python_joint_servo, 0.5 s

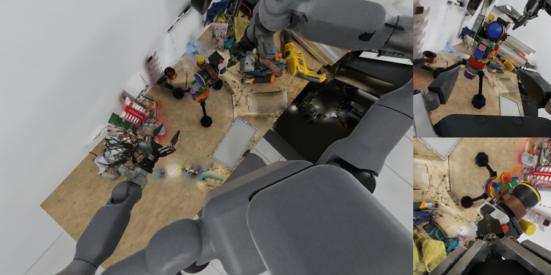R joints -117 -42 85 99 11 36 -55, 476 -126 314, 7 33 -94, 16 93 34, 0. L joints 13 2 68 -119 -85 -29 29, 355 172 249, 59 -79 -13, -68 -59 44, 87. Camera 172 95 1094, 11 -5 -99, -39 -92 0
right.servo_j([-2.036, -0.728, 1.485, 1.726, 0.197, 0.628, -0.964])
right.gripper.move(0.000)
left.servo_j([0.234, 0.039, 1.189, -2.078, -1.489, -0.509, 0.498])
left.gripper.move(0.087)

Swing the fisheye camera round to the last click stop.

right.servo_j([-2.048, -0.739, 1.490, 1.707, 0.192, 0.630, -0.956])
left.gripper.move(0.088)
